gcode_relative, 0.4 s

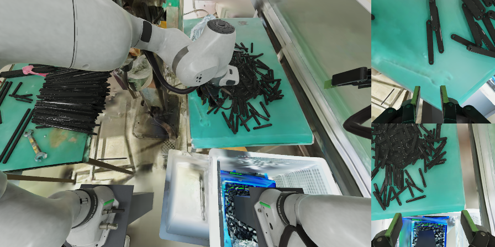R 346 -447 375, 45 -3 -89, 0 -100 3, 91. L 418 -90 152, 0 -4 -100, -71 -70 3, 36. Camera 67 6 690, 43 0 -90, 1 -100 0

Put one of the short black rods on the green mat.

T2 G91 G1 X0.9 Y-4.6 Z-24.9 A0.0 B0.1 C0.3 S35.4
